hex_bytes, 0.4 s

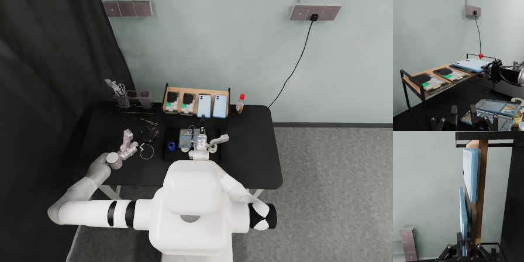R 52 1090 776, 7 1 100, 0 100 -1, 5. L -214 1064 658, 73 -1 69, 69 0 -73, 21. Camera 1263, 1 85 53, 100 -1 0

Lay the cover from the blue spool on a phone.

7F58498428017E17E1FFF800800800800800800B0B
